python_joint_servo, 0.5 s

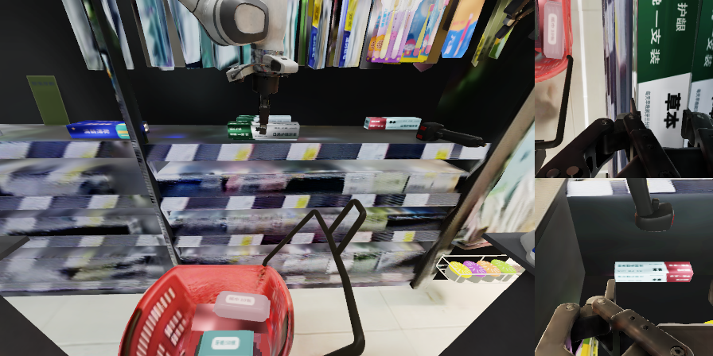R joints -4 -62 -7 -160 -3 126 -8, 348 -630 291, 46 1 -89, 0 100 0, 84. L joints -59 36 2 -87 7 123 26, 410 -2 48, 12 6 -99, 99 2 12, 35. Camera -217 -4 198, 88 -2 -47, -2 -100 1
right.servo_j([-0.064, -1.085, -0.116, -2.793, -0.056, 2.192, -0.139])
right.gripper.move(0.084)
left.servo_j([-1.022, 0.624, 0.027, -1.514, 0.124, 2.145, 0.462])
left.gripper.move(0.035)

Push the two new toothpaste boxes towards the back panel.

right.servo_j([-0.026, -1.103, 0.065, -2.863, 0.056, 2.226, 0.120])
right.gripper.move(0.014)
left.servo_j([-1.008, 0.678, 0.021, -1.464, 0.121, 2.152, 0.497])
left.gripper.move(0.006)
